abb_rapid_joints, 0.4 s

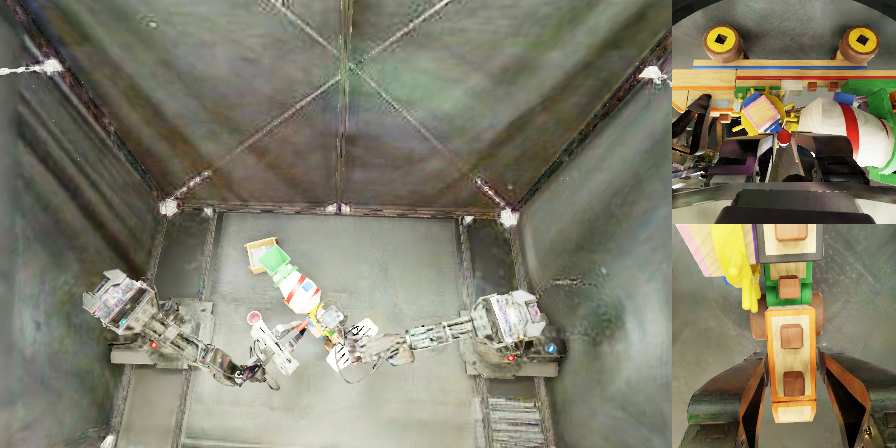R joints 10 13 8 -18 60 63, -29 -24 109, 23 20 -95, 71 -70 3, 31. L joints -31 -3 42 73 61 58, -2 96 160, 63 -60 -50, 69 72 0, 12. Camera -219 11 1244, 44 0 -90, 3 -100 2
T_ROB_R: MoveAbsJ [10.3,12.7,8.4,-18.0,59.6,63.2], vmax, fine, tool0;
T_ROB_R: g_MoveTo 30.8;
T_ROB_L: MoveAbsJ [-31.1,-2.7,42.3,72.9,61.4,58.1], vmax, fine, tool0;
T_ROB_L: g_MoveTo 12.5;

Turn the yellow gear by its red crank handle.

T_ROB_R: MoveAbsJ [10.5,12.8,8.3,-17.9,59.6,63.1], vmax, fine, tool0;
T_ROB_R: g_MoveTo 0.0;
T_ROB_L: MoveAbsJ [-30.3,-2.4,45.2,74.9,59.9,54.8], vmax, fine, tool0;
T_ROB_L: g_MoveTo 0.0;
